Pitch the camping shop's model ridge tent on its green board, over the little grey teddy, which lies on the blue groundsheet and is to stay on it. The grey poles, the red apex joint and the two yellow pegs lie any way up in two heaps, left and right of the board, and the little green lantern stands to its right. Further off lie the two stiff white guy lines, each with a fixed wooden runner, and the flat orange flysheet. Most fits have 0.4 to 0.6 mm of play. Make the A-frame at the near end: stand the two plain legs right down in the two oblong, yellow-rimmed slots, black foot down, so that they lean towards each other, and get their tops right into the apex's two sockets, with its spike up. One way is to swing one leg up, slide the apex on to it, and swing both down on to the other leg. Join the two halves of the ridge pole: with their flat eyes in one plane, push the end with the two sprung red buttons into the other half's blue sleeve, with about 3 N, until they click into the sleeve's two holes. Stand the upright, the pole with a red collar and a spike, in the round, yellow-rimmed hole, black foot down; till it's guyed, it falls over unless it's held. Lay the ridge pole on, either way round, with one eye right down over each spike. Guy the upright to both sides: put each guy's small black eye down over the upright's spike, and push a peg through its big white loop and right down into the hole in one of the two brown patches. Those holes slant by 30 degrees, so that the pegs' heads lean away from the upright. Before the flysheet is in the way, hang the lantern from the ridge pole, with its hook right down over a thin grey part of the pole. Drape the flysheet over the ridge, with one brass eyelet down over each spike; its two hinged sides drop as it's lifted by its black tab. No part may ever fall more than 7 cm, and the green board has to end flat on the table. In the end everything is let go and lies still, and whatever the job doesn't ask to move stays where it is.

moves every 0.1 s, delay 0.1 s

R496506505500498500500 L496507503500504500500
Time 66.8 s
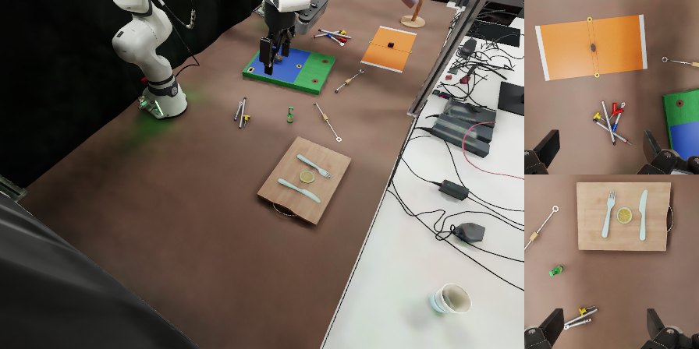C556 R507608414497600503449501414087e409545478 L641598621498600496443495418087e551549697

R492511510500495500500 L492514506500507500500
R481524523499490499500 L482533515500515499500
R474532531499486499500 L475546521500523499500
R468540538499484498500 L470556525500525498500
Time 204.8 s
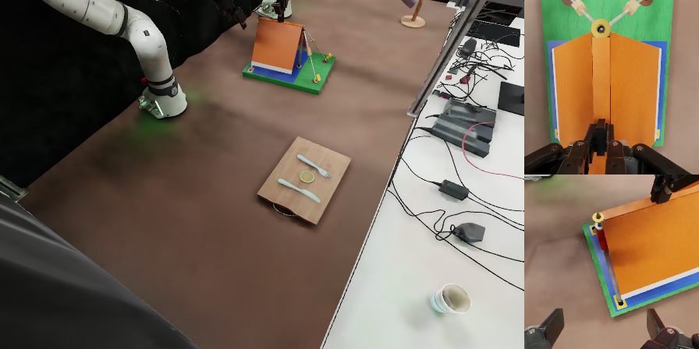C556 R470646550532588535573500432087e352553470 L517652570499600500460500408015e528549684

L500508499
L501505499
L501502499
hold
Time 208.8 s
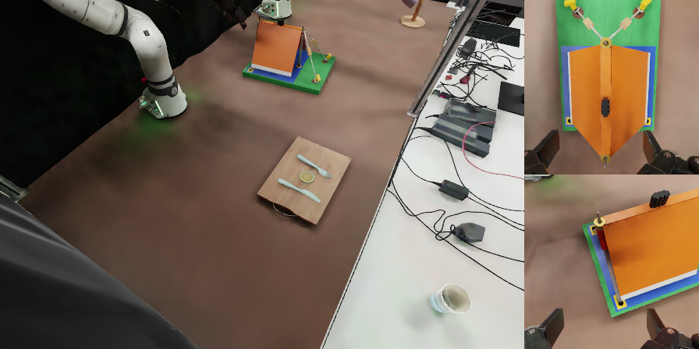C556 R470646550532588535573500432087e352553470 L517629569500600500460500408087e527547688

done
